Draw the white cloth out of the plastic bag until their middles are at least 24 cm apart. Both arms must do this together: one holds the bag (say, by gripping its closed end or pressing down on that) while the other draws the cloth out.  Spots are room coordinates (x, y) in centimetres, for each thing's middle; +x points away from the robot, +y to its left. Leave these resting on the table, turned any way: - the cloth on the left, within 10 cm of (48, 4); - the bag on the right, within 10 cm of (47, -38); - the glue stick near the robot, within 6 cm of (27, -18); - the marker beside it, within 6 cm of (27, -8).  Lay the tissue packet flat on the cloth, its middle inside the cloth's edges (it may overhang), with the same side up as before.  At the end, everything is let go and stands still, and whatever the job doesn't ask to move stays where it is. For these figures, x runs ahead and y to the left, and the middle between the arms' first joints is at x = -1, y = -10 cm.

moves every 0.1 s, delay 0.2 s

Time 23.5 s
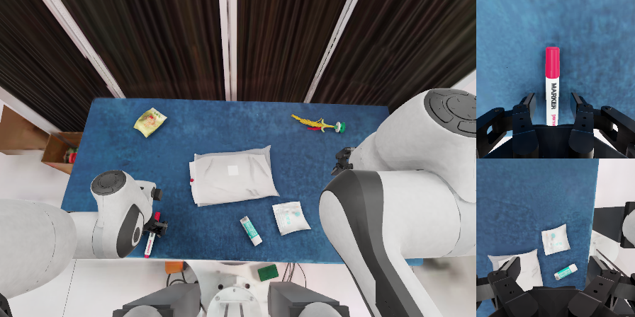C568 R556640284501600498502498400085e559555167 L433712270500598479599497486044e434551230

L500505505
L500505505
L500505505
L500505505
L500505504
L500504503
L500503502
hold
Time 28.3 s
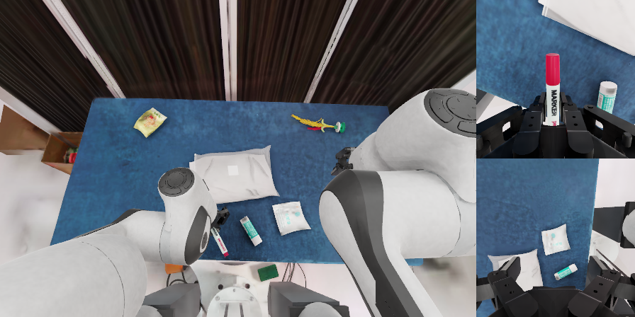C568 R556640284501600498502498400085e559555167 L483700271513598483587497549016e444548218

L506522508501496500490
L505519507501497500490
L504517508
L503517508
L502517508
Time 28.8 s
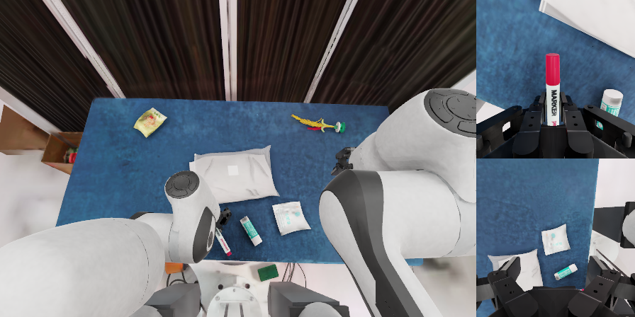C568 R556640284501600498502498400085e559555167 L484707271513598483586497552016e448551226

L502515507
L502515507
L502514507
L502512508
L502510508
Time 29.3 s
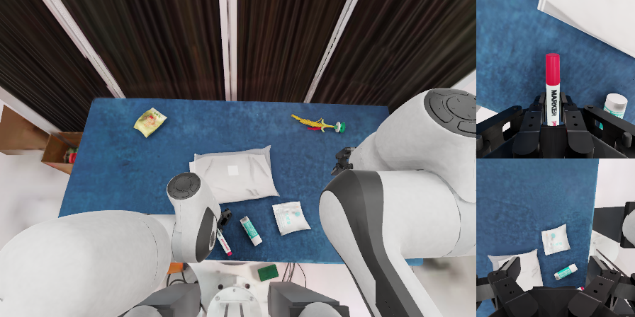C568 R556640284501600498502498400085e559555167 L484710271514598482586497552016e449552229

L501508508
L501507507
L501507507
L501507507
L501507507
L501507507
L501507507
L501506506
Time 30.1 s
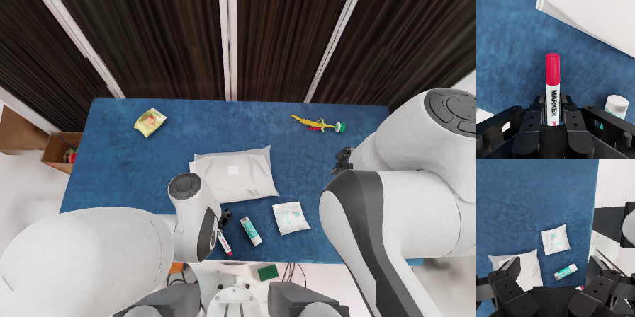C568 R556640284501600498502498400085e559555167 L485711271514598483585497552016e449553231

L500505504
L500503502
hold
hold
hold
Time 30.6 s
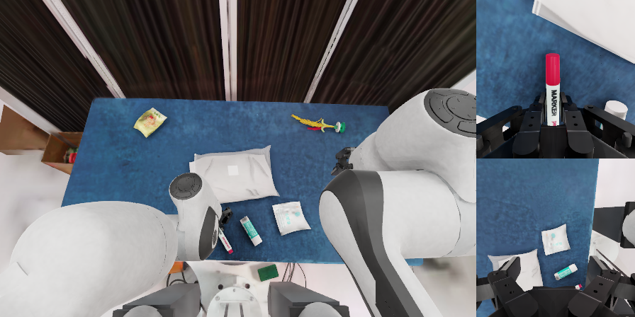C568 R556640284501600498502498400085e559555167 L485712272514598484585497552016e450554233

hold
R500500500500500500460 L499499501500500500527
R500500500500500500460 L499499501500500500527
R500500500500500500460 L499500501500500500526
R500500500500500500460 L499500500500500500517
R500500500500500500469 L499500500500500500509
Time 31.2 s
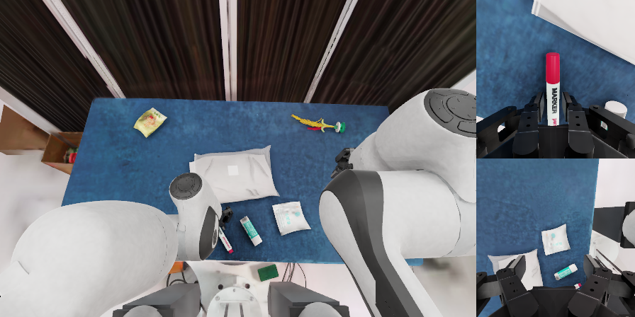C568 R556640284501600498502498400068e559555167 L485713273514598484585497553029e450554233

R500500500500500500478
R500500500500500500487
hold
hold
hold
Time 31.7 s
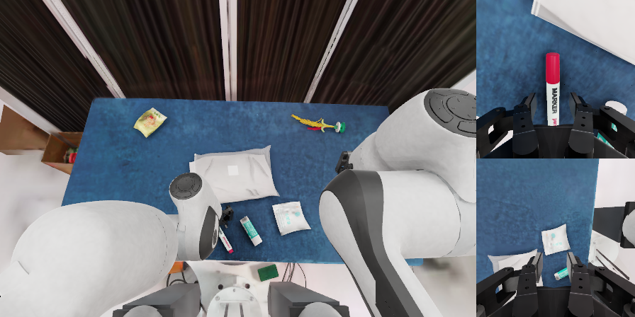C568 R556640284501600498502498400032e559555167 L485712273514598484585497552042e450554233

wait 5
R497505503498505502500 L499485500502503499500
R494510507497510505500 L499470501504505498500
R491514509495513507500 L499458500505506498500
R489518514494516509500 L492451506506509497500
R489519518494518509500 L485448510506511497500
R491517519495517508500 L480454511506511497500
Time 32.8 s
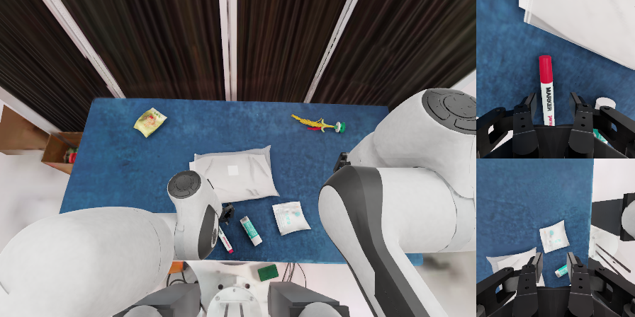C568 R554642284497600495495495400032e559554170 L486708275515598487587493549042e449552229

R491516520495517508500 L473469517505510498500
R490515520495518509500 L469483522505510498500
R490515520495517509500 L469494524504510499500
R490515520495518509500 L470500528503510499500
R491516521494518508500 L472502534503509498500
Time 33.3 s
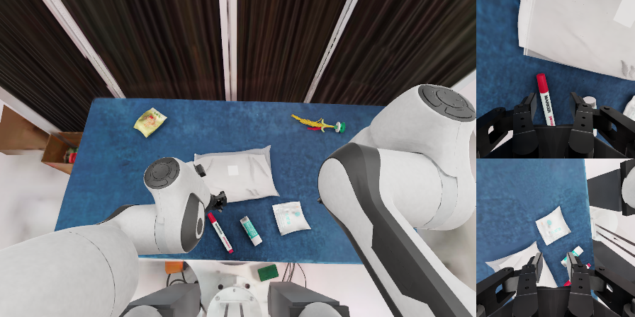C568 R550649288486598490476487404032e559550179 L480696284519598495591484537042e443548218

R491516520495517508500 L475504537503509498500
R491516521495517508500 L476507540503509498500
R490516521495518509500 L476508541504509498500
R491516520494518508500 L478508540504509497500
R490518522494520509500 L478508541504508497500
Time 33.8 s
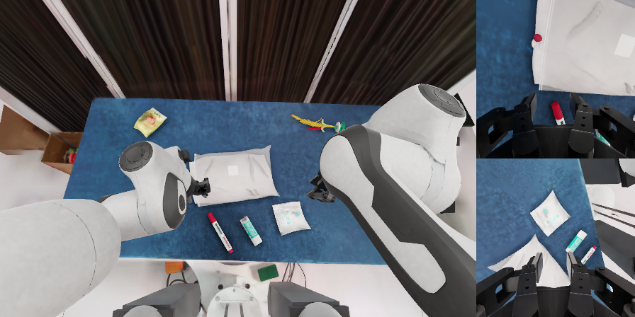C568 R546655292473596488460478411032e560547189 L469696297521598499595480526042e441549224

R489521524493522510500 L477508542504508497500
R487524526492524511500 L481507537503507497500
R487525526492524511500 L484507531502506498500
R487526527491524511500 L491505521501505498500
R487526527491525511500 L496503514500503498500
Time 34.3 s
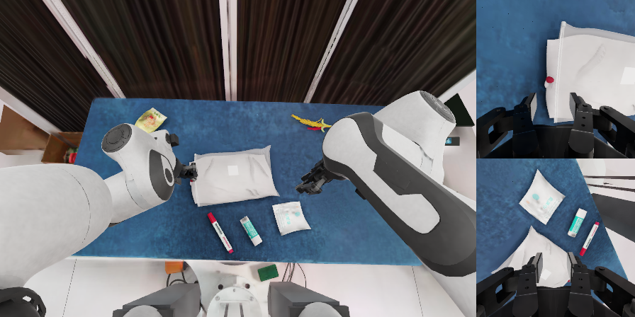C568 R541661296459590489443465426032e560546199 L459698311524597503596476515042e439552233

R487526527491525511500 L500501508
R486526527492525511500 L502500504
R486527527492524511500 L503499502
R486527527492524511500 L502498501
R486527527491524511500 L502498500
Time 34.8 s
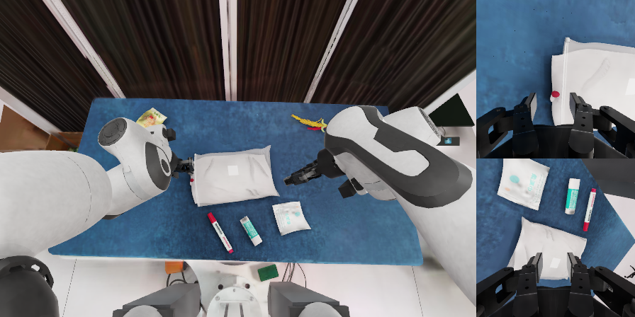C568 R536670303442582495431448450032e560546212 L457700315525597504596475512042e439554237

R487527527491524510500 L502498500
R487528527491524510500 L502498500
R488528527491524510500 L502498500
R488528527491524510500 L502498500
R488529527491524510500 L502498500
